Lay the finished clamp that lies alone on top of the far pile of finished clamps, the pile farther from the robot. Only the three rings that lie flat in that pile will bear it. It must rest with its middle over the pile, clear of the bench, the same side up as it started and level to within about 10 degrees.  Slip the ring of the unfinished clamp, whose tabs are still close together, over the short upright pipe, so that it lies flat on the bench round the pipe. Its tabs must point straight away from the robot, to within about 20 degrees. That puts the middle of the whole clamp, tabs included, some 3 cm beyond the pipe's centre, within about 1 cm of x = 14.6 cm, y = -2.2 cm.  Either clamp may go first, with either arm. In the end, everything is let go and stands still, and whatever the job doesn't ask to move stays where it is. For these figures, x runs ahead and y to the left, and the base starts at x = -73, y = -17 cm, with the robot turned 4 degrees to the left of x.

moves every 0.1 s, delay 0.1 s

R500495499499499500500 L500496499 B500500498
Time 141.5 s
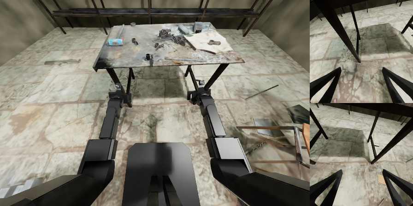C560 R575636351509555583599484500099e582611234 L439639349490555583599515502099e435611232

R497490500497497500500 L502492499
R498474499495493500500 L502481498
R499462499493491500500 L502473496
R502448502494490499493 L502462495
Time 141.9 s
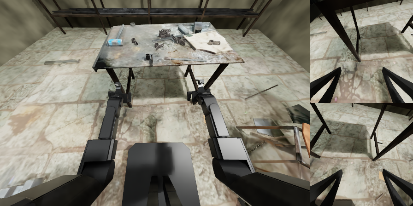C560 R573631347500567574598486513098e587609237 L440632348490557582599515502099e435611232

R498443505494488500493 L500457494
R500441505494488499492 L499453495
R502444503493489498500 L499452494
R501446501493489499494 L499451495503501500500
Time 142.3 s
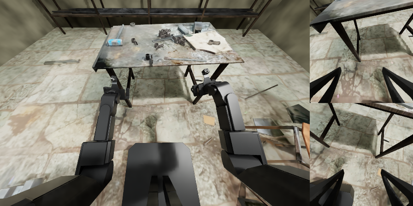C560 R572615346489577563595490529089e595605244 L440619345490558581599515502099e434611232

R499449500493489500500 L500450496503501500500
R500458499492489499493 L499448498504500501500
R499465498492489499495e542465527 L500446499505501501500
R498471496491489499493e565443525 L500448497504501501500
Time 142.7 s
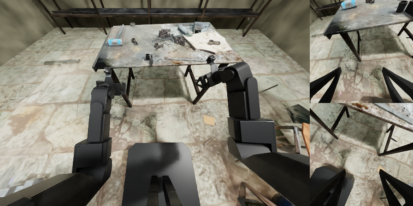C560 R569599344475585546588501547080e608593256 L440601342490558581599515501099e432610235

R503475492490487494495 L498449496503500501500
R503483496495492495500 L500465499504501500500
R498492501500497498500e511484508 L500481502504501500500
R494502498e503495503 L499497500
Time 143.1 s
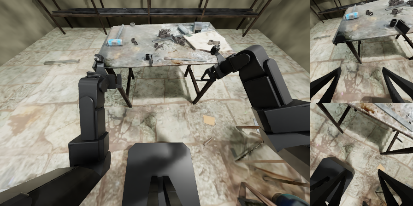C560 R571593343475588540584500554076e621581261 L440590342491556583599514501099e430609239

R498501497
R500498499
R499498499
hold
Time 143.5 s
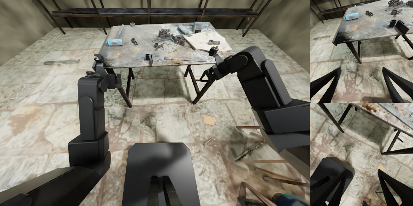C560 R570594343475589539584500555076e621580261 L440590342491556583599514501099e430609239

hold
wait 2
B505500503
B510500505
B515500506
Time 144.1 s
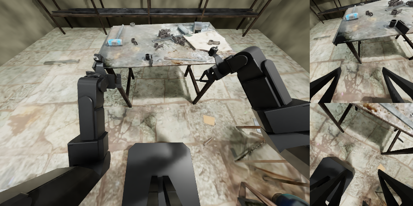C560 R569594344475589538583500555076e621580263 L439590342491556583599515501099e430609240

B519500507
B520500507
B520500507
B520500507
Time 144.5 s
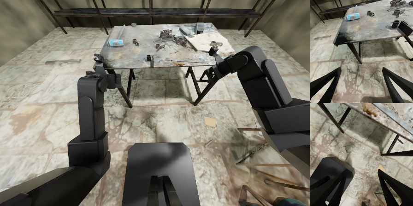C560 R568587342475589539584500554076e619573260 L438583342492556583599515500099e427602240

B520500507
B520500507
B520501507
B520501507
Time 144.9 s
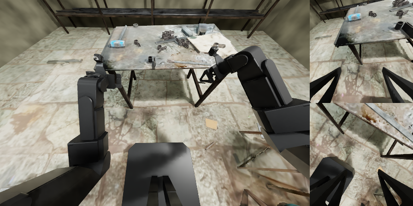C560 R569588341475589539584500555076e620574260 L439585340491556583599515501099e429604238

B520501507
B521501507
B521501507
B521500507
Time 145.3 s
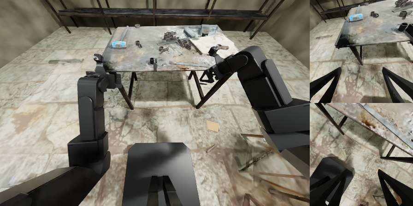C560 R567590342475589538583500555076e619577261 L437587340490556582599515502099e428606237

B520500507
B520500507
B520501507
B520501507
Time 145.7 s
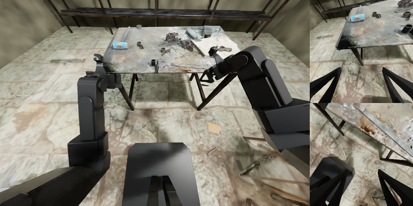C560 R566587343475589538583500556076e618573262 L436583341490556582599515502099e427602238

B520501507
B520501507
B520501507
B520501507
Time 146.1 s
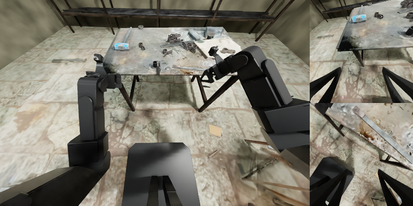C560 R567589344475589538583500555076e620575263 L437585341490556582599515502099e428604239

B520501507
B520501507
B520501507
B521500507
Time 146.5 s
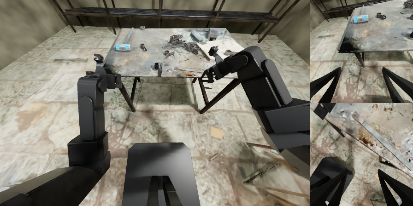C561 R573591343475589539584500555076e625577262 L443588342491556583599515501099e433607240

B521500507
B521500507
B520501507
B520501507
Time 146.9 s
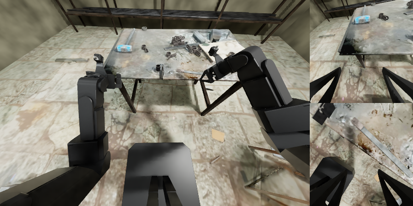C561 R569588342475589538583500556076e621574261 L439585339490556582599515502099e430604236

B520501507
B520501507
B520501507
B520501507
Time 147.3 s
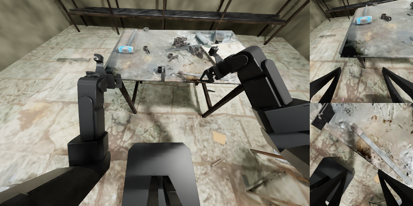C561 R567588343475589538583500556076e619574262 L437585341490556582599515502099e428604238

B520501507
B520501507
B520500507
B520500507
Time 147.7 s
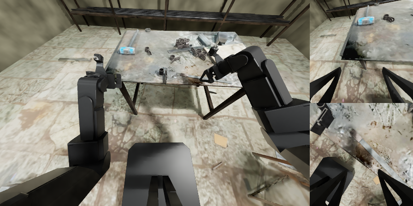C560 R568588343475589539584500555076e619575261 L438585342491556583599515501099e428604239

B520500507
B521501507
B521501507
B521501507
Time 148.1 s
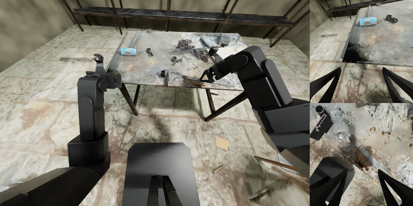C560 R569587342475589539584500554076e620574260 L439584341491556583599515501099e428603238

B520501507
B520501507
B520501507
B520501507
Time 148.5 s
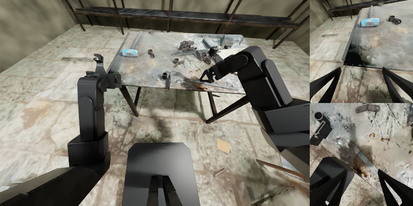C560 R566586341475589539584500555076e618573260 L436583340491556583599515501099e426602238

B520500508
B520500507
B520500507
B520501507
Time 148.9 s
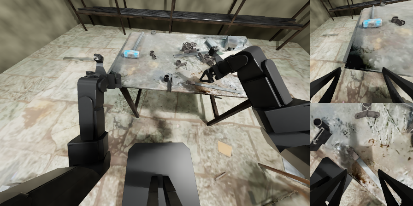C560 R566590341475589538583500556076e618576260 L436587339490556582599515502099e427606236

B520501507
B520501507
B521501507
B521501507
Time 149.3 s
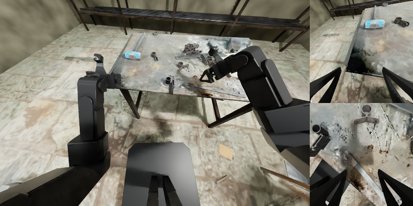C561 R569590341474589538583500556076e621576260 L439586338490556582599515503099e430605235

B521500507
B521500507
B520500507
B520501507
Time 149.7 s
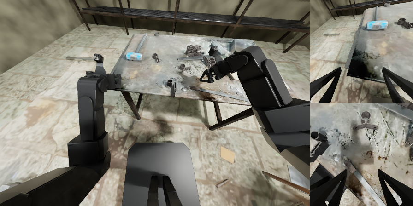C561 R569590341475589539584500555076e621576259 L439586340491556583599515501099e429605237

B520501507
B520501507
B520501507
B520501507
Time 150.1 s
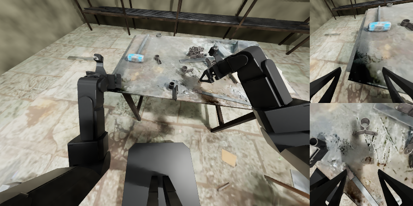C560 R568585341475589538583500555076e620571260 L438582339490556582599515502099e428601236

B520500507
B520500507
B520500507
B521501507
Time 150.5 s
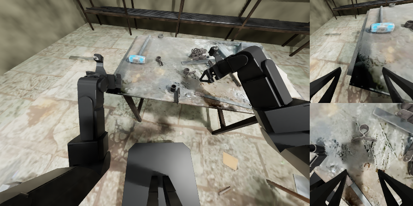C560 R569586340475589539583500555076e621572259 L439582339491556583599515501099e429601236

B521501507
B521501507
B520501508
B520500508
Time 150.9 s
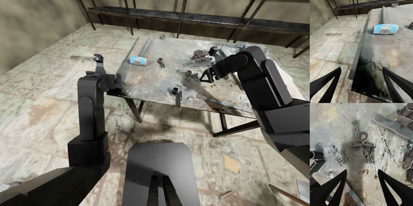C560 R567589344475589539584500555076e619575263 L437586343491556583599515501099e427605240

B520500507
B520500507
B520501507
B520501507
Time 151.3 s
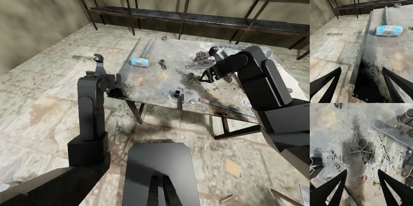C560 R571588342475589539584500555076e623574261 L441584341491556583599515501099e431604238

B520501507
B521501507
B521500507
B521500507
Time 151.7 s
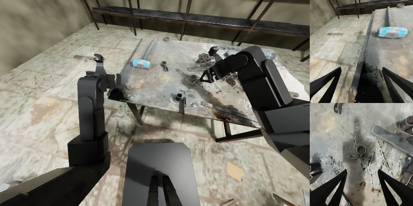C560 R568588343475589539583500555076e620574261 L438585341491556583599515502099e429604238

B520500507
B520501507
B520501507
B520501507
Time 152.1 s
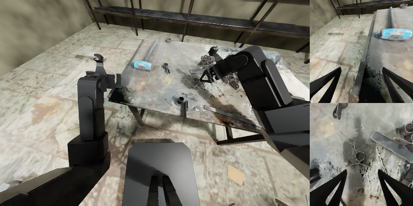C560 R568588344474589538583500556076e621574263 L438584341490556582599515503099e429603238

B520501507
B521500507
B516500505
B511500503
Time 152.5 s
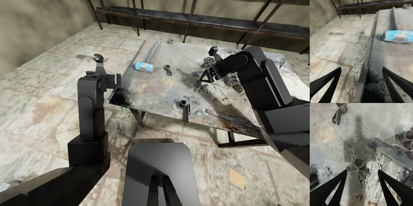C560 R567589344474589538583500556076e620575262 L437586341490556582599515503099e428605237

B506500501
hold
hold
hold
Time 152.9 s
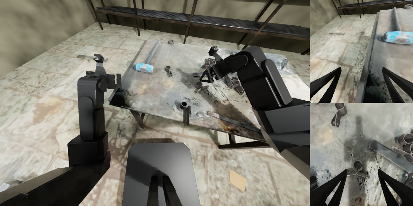C561 R572589341475589539584500555076e624575259 L442585339491556583599515501099e432604237

R498505500
R495509500501498501500
R493511499502497501500e510490498
R493514497e513486498
R499514494499498498500
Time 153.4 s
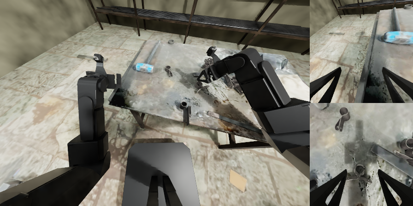C561 R569592340472588539582500557076e625574259 L442585339491556583599515501099e432604237

R500507499501499500500
R499507499501499501500e509489499
R499509498e511486499
R502510496500498498500
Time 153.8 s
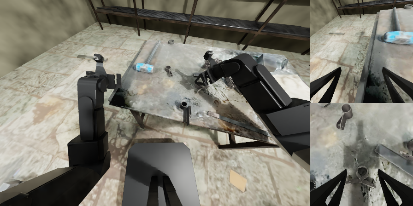C561 R567596340470587540581501559076e627571259 L442585339491556583599515501099e432604237

hold
R502500501
R502500500e504493501
R502500500e504493501
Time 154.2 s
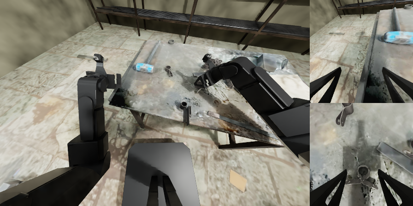C561 R566596340469586542581500559076e629569258 L442585339491556583599515501099e432604237

R504498500
R504496502
R503497502
R502499501
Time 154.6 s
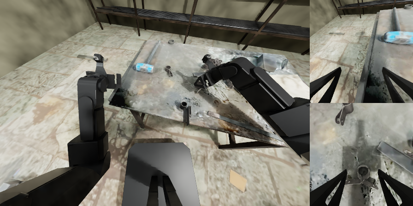C561 R567596340470586541581500559076e630568259 L442585339491556583599515501099e432604237

hold
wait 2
R501506500500500500488
R501510500500500500488
R501514498499500499494
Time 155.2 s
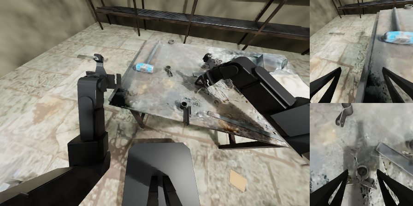C561 R567596341469585543580499560063e630568259 L442585339491556583599515501099e432604237

R502515498
R502517498e502497499
R502518497e502497499
R504517496497500498500
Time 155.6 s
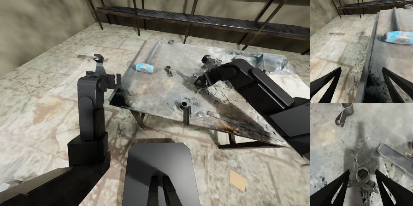C561 R566599340469585542580499560063e630567259 L442585339491556583599515501099e432604237

R504513498
R502510499
R501508498
R501507498
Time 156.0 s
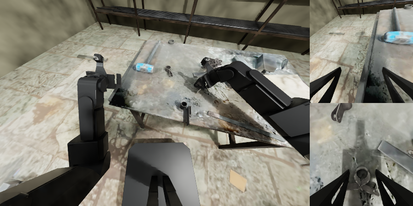C561 R567601341469585542580499560063e630567259 L442585339491556583599515501099e432604237

R501506498
R501506498
R500506498
R500505498
R499504498
